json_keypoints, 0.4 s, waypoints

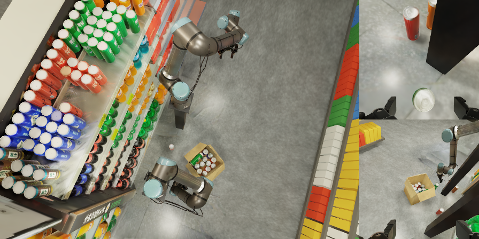R -240 -691 1080, -11 65 -75, 86 44 25, 87. L -169 295 235, 30 22 -93, 60 -80 0, 87. Camera -128 179 2610, 6 -21 -98, -96 -27 0
{"right": {"points": [-226.7, -769.8, 1169.7, -286.4, -714.6, 1066.4, -193.6, -667.8, 1093.6]}, "left": {"points": [-205.4, 268.3, 346.8, -137.5, 251.9, 235.6, -201.4, 337.7, 235.4]}}

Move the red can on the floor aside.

{"right": {"points": [-273.3, -704.2, 1073.4, -334.8, -628.0, 985.6, -234.9, -596.0, 1009.3]}, "left": {"points": [-205.5, 268.3, 346.8, -137.5, 251.9, 235.6, -201.4, 337.8, 235.4]}}
